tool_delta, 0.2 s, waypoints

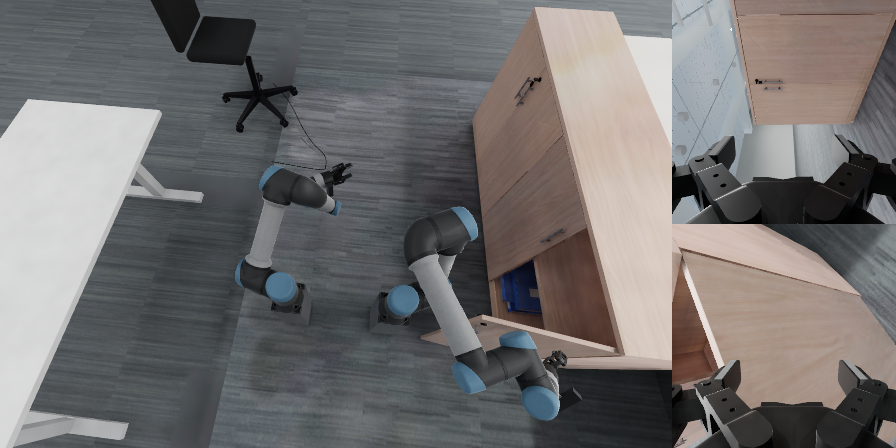R 657 1073 11, 58 75 33, -58 66 -48, 85. L 75 1308 898, 92 0 40, 0 100 0, 85. Camera 1855, 0 91 42, 100 0 0

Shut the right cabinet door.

R481542545502487500501 L500500500500500500501
